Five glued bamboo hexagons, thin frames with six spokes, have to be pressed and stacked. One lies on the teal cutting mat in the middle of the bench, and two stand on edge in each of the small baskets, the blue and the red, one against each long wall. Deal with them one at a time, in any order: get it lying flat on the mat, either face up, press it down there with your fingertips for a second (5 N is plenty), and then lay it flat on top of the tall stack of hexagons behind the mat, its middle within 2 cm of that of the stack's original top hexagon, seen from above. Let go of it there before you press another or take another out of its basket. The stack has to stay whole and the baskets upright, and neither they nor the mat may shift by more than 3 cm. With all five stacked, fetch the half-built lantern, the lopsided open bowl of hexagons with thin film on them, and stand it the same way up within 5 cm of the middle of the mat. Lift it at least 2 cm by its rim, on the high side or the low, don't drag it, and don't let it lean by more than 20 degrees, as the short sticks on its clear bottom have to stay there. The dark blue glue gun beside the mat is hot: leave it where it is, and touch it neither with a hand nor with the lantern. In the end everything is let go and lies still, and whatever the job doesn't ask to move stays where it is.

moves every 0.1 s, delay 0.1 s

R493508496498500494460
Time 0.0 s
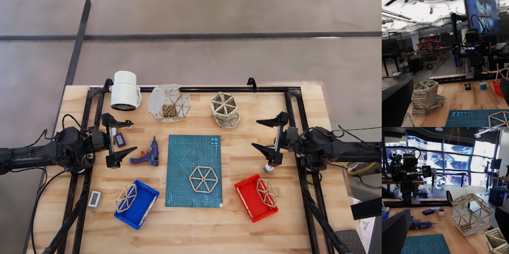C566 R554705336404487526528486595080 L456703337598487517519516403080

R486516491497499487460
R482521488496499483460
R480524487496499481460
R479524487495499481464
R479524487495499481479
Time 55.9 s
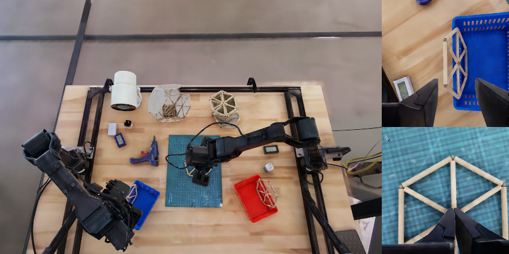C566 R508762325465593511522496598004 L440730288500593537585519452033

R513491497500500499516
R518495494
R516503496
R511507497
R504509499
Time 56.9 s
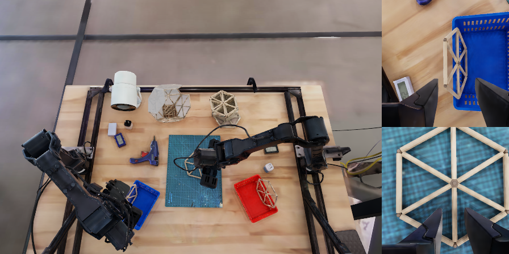C566 R516764323467594511521496598010 L440730288500593537586519452033

R499500500500501500489
hold
hold
hold
R501484502
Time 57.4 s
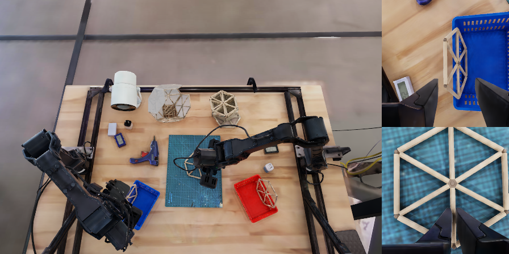C566 R516764323467594511522496598004 L440730288500593537586519452033

R502469504
R505456511
R509454518500501500496
R510452522
R511453523
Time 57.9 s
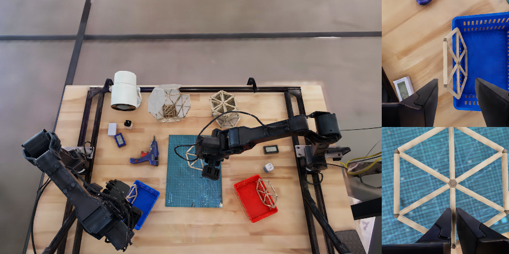C566 R518744330467594512524496597004 L440730288500593537586519452033

R513457527500501500496
R516461531
R516471531
R516481530500501500496
R514487528
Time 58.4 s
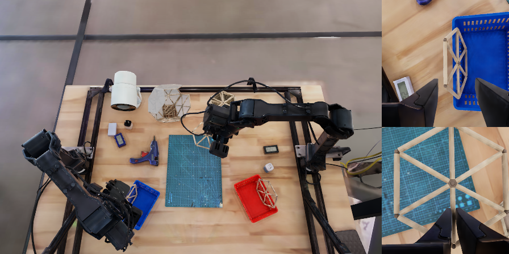C566 R525728343467594512525496597004 L440730288500593537586519452033

R514491529
R515494531
R515496531500501501496
R516498531
R515500529
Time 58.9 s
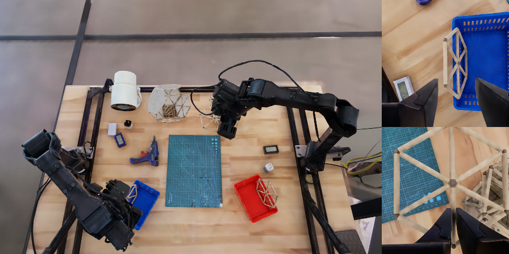C566 R533725360467594512527497596004 L440730288500593537586519452033

R513500525
R509500518
R507500515
R506500512
R505500511
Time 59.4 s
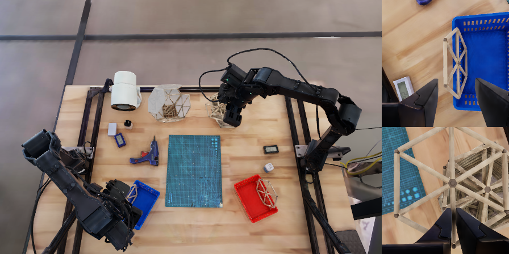C566 R538725370467594512527497596004 L440730288500593537586519452033

R505500508
R503500507
R503500506
R502499505499501500496
R502499504
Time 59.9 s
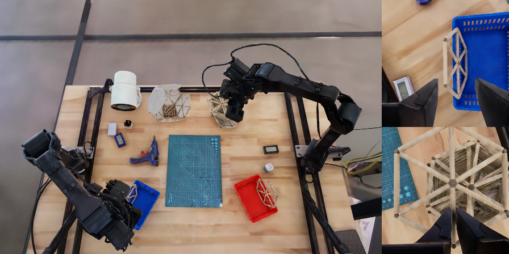C566 R539725373467594512527498596004 L440730288500593537586519452033

R502500504
R502499504
R502499503
hold
hold
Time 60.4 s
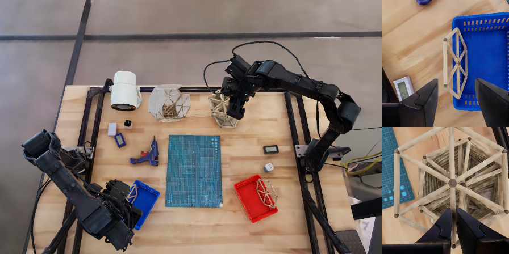C566 R540725375467594511528498596004 L440730288500593537586519452033

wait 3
R502508506 L499508511500499500500
R505517513 L498517521
R505518511 L497520519
R502514505 L497518511
R500507502 L497515505
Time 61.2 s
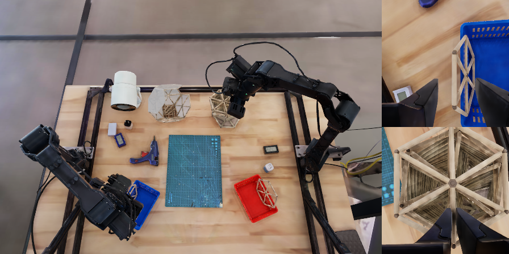C566 R542731378467594511527498596004 L438736295499593537586519453033

R500504501 L498514502
R500502500500500500514 L499508501
R500501500500500500512 L500503501
R502494500500500500509 L500500500500500500466
R504489499 L500500500500499500466
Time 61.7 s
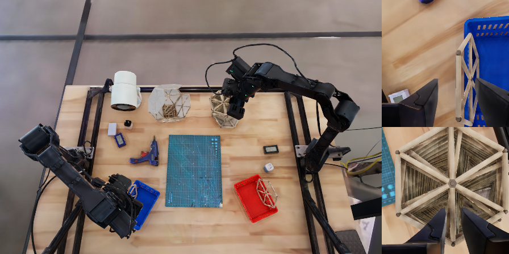C566 R542731379467594511527499596014 L438740295499593536586519453021

R504489499 L500500500500499500478
R503491499
R502492500
R502493499
R502494500
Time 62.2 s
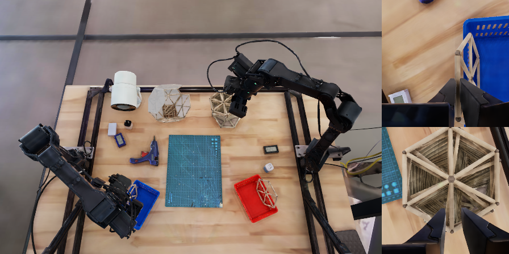C566 R543727378467594511527499596014 L438740295499593536586519453004

R502495499
R502495500
R502495500
R501496500
hold
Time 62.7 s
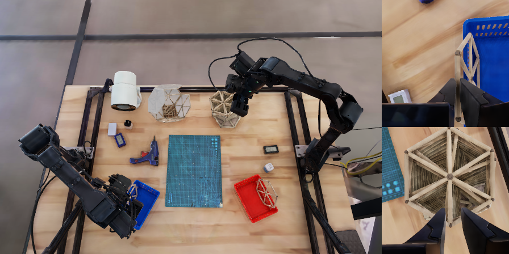C566 R544725378467594511527499596014 L438740295499593536586519453004

hold
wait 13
L504486498
L509472496
L510471495
L513473495497504498497
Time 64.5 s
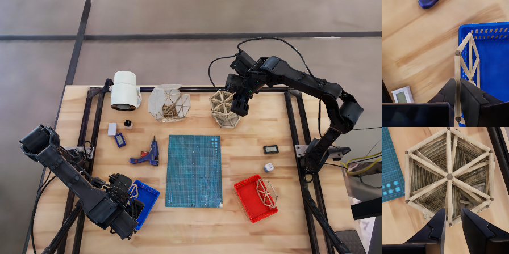C566 R544724378467594511527499596014 L440732294499593536586519454004

L516471493495508496496
L519467493493509495497
L511479496496505497496
R503501490501503499520 L516488503495506496496
R506501481501505499520 L524491508494508495496
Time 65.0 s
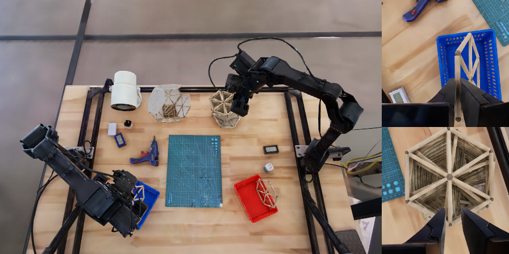C566 R544724377467594511528498596022 L448721292507596528582511443004

R508503476500507499512 L531490513493509494496
R509503476500507499500 L531492514493510494496
R509503474501508498500 L532494515492510494496
R509502472501508498500 L533495517492509494496
R506502483500505499500 L520497511496506497496
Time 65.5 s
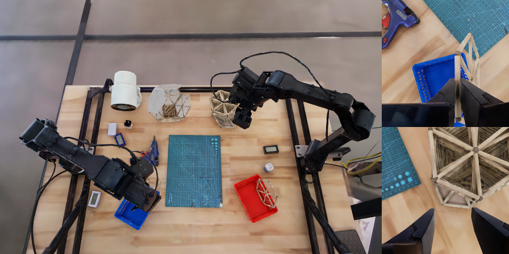C566 R548725365471594517538495592034 L463718298519597514572496431004

R506502483500505499500 L520499510496506497497
R509503476500507498500 L526499513494507495496
R510502470501509498500 L533500518492509494497
R511503472501509498500 L532502516492510494496
R510503472501508499500 L531505515493510494496
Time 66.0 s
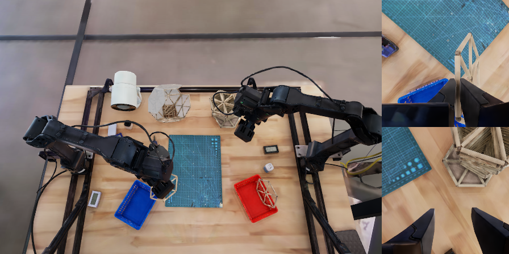C566 R552726352476594522550492586034 L478719306528596498561481423004

R510503472500508499500 L530507514493510494496
R510503471500508498500 L529511513493510494496
R510503471501508498500 L528514512493509494496
R510503471501508498500 L527517512492509494496
R510502471501509498500 L526519510492510494496
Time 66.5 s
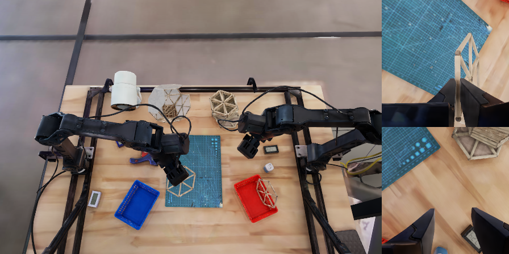C566 R556727338481594527560489579034 L492725312536591481546465418004

R510502471501508498500 L524523509493510494496
R510503472501508498500 L523527508493509494496
R506502483500505499500 L513517505496506497497
R506502483500506499500 L512516504496506497496
R507502477501507499500 L516519505495507495496
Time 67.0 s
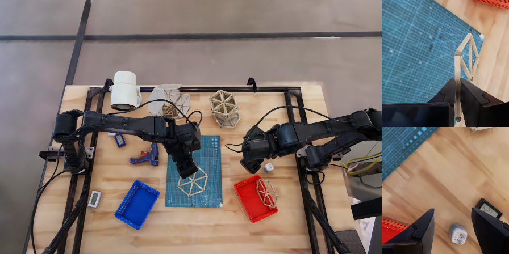C566 R560727327486594530569487572034 L501736315538586466532453418004

R510502470501508499500 L518527507494507495496
R510502471501508498500 L518526507494507495496
R509502471500508498500 L512527507498505497497
R509503471501508498500 L506529507501504499496
R510503472501508499500 L501523507510502502496
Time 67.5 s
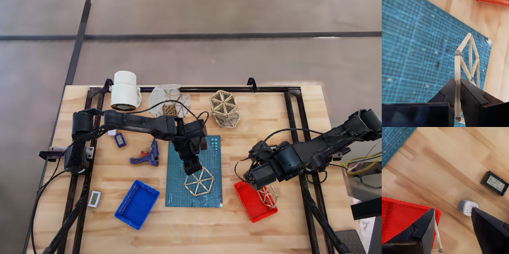C566 R564728312493594534578484561034 L508750318539581456521446419004

R510502472501508499500 L499518508517500503496
R510502472501509498500 L499513507520500504496
R510502472501508498500 L498513508520500505496
R509502476500507498500 L498511507521500505496
R507502479500506499500 L498511507521500505496
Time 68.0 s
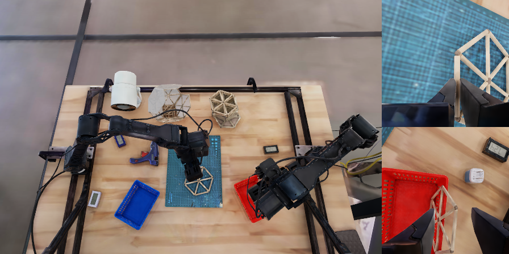C566 R568729298499593536585482549034 L507757322533593483522475406004

R506502482501505499500 L499510507519500505497
R506502484501505499500 L499510507518500504497
R504501487500504499500 L499511506512500503497
R503501490500503499500 L499512505507500502496
R503501492 L499508503502499501514
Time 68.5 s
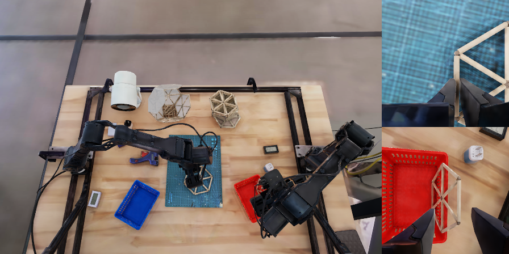C566 R570730291502593536588481543034 L507761324528596506521500402004

R503501492500502500500 L499504501501500500510
R501500496 L499500502501500500507
L501496501
L502493499501500497500
L502491497501500495500
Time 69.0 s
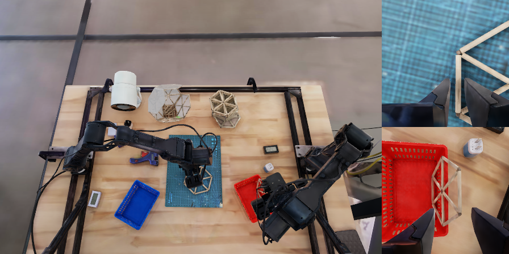C566 R571730289503593536589481541034 L506762325528596508522502402013

L501491497501500494500
L501495498500500496500
L501496499501499497500
L501495499501499497500
L501494499501500497500
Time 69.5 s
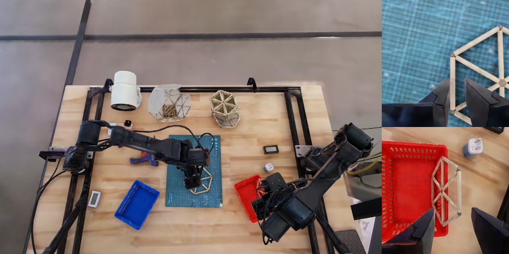C566 R571730289503593536589481541034 L507759324534594509522502402013

L501494499501500496500
L501494499501500496500
L501496499
L501498499
hold
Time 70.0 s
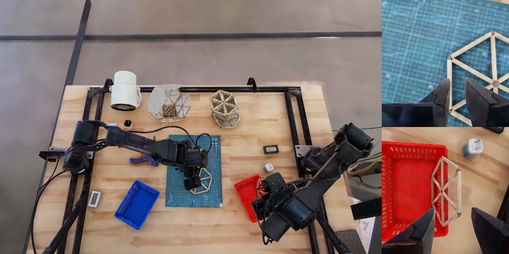C566 R571730289503593536589481541034 L507758323538592510521502402013

hold
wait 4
L503500493501500494486
L505501485503500489486
L506502479504499486495
L505503480503499487500
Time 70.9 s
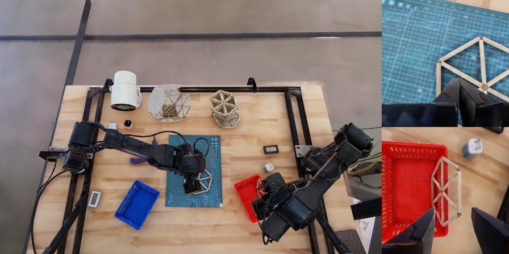C566 R571730289503593536589481541034 L509758318549586513522502402000

L504502486502500490500
L503505491501500493500
L502508494501500495500
L501510495501500497500
L500506498
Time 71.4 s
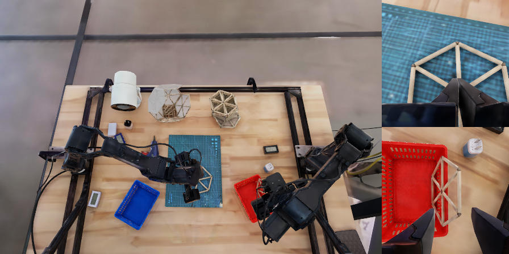C566 R571730289503593536589481541034 L511760313560579515522502402000

L500505499
L499507499
L500507500
L500506500
L499507500
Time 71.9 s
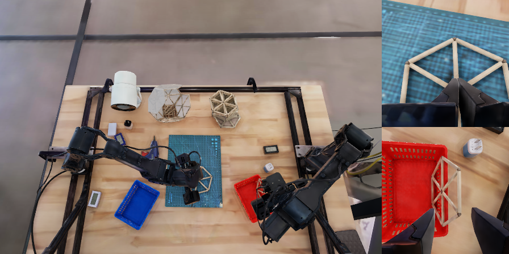C566 R571730289503593536589481541034 L511761313561578515522502402000

L499508501
L499507501
L497507500
L497506500
L497506500
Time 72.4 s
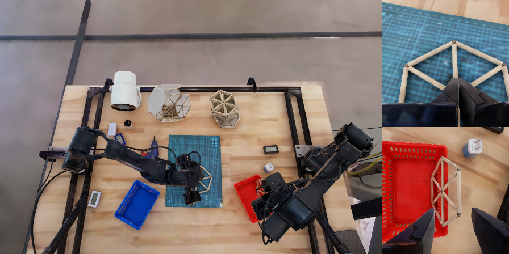C566 R571730289503593536589481541034 L512762313562577516522502403000

L497506501
L497506501
L497506500
L497506501
L497506500
L497506500
L497506500
L497506500
L497506500
L497506501
L497506501
L497506500
L494497499500500501522
L493489500500500501522
L484493498500500502517
L480496495
L483504496
L491509498
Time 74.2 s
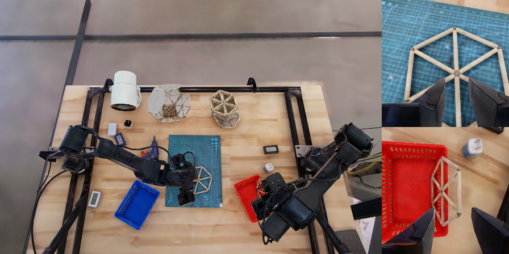C566 R571730289503593536589481541034 L504760311560579515522502402021

L497510500
L498512500
L499508500
L500503500
L499503500
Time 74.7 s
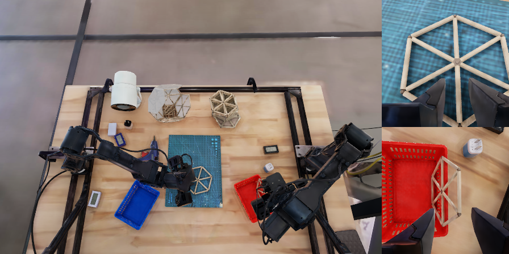C566 R571730289503593536589481541034 L504763311561578515522502403021

L499503501
L499503500500500500478
L499503500501500500478
L499503501500500501489
L501497505
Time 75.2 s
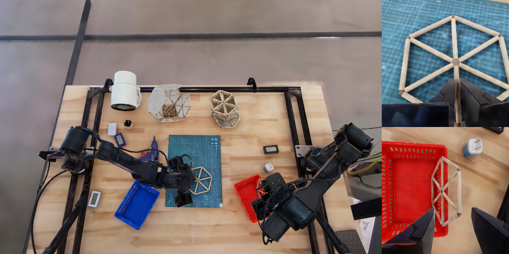C566 R571730289503593536589481541034 L504763311561577515522502402004

L500498502
hold
L499492501
L499482501
L501475505501499500497
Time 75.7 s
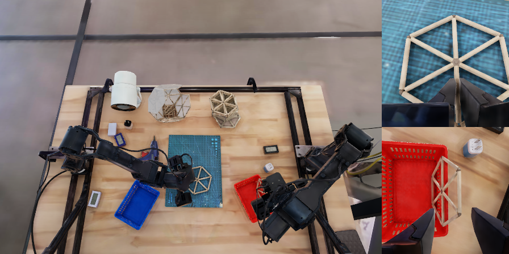C566 R571730289503593536589481541034 L503761311560579515522502402004

L504472508501498499497
L506468514500497500496
L508464518500497500497
L509462521500496500496
L509462520500496500496
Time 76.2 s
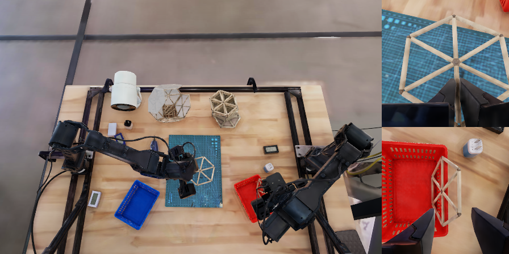C566 R571730289503593536589481541034 L507744318559579519528503404004

L509463521500496499497
L509464523500496499496
L511468526500496500497
L513470529500496500496
L514477531500497500496
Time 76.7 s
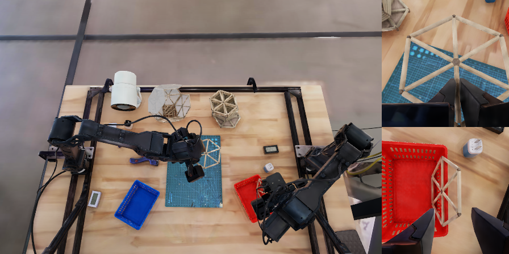C566 R571730289503593536589481541034 L513727330558578523534502406004

L514482531500497500496
L509489522
L510492523500497500497
L513493528500497500496
L511494524
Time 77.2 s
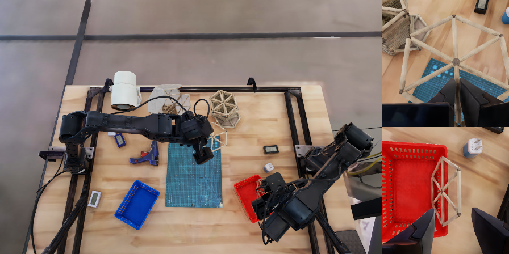C566 R571730289503593536589481541034 L519722344556579526540502408004

L510496525500498499496
L512499528500497500497
L510499525
L511499525500498500496
L513500528500498500496
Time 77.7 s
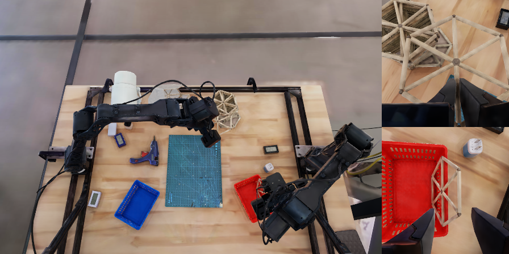C566 R571730289503593536589481541034 L524721356555579528543502410004

L511499525
L510500523500498500496
L511500522500498500496
L510500522
L506500516500499500496
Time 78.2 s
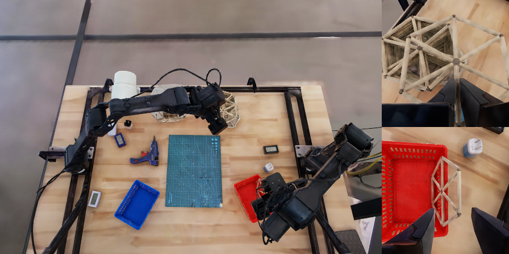C566 R571730289503593536589481541034 L529722370554579530547502412004

L505499512500499500496
L505500511
L505500509500499500496
L504500509
L503500507
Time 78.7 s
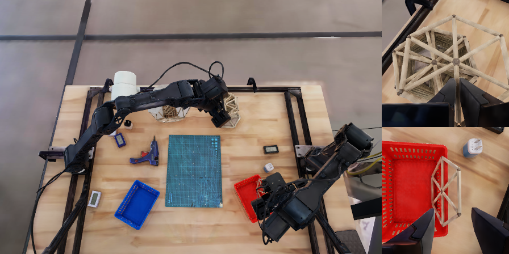C566 R571730289503593536589481541034 L532722375553579531548501412004

L502500506500499499496
L502500505
L502500504
L503500505
L502500504
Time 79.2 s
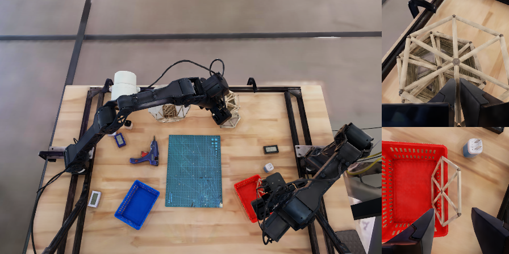C566 R571730289503593536589481541034 L533722377553579531549501413004

L501499503
hold
hold
hold
hold
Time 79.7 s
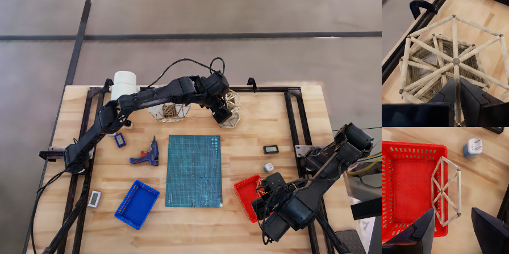C566 R571730289503593536589481541034 L533722378553579531549501413004

hold
R503509510 L498510506
R505518519 L495520512
R505521517 L496521510
R504519510 L498515505
R503515504 L500506500
R502513502 L500502500
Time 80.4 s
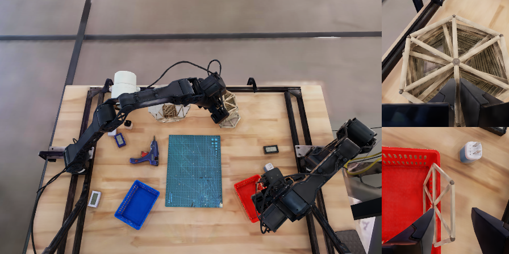C566 R574739295504593536589480541034 L532729382553579531549501413004

R501508500 L500501499500500501514
R500503500 L499501500500499501513
R500500500501500500465 L498495499500500500509
R500500500500501500465 L497489498
R500500500500500500478 L496488498
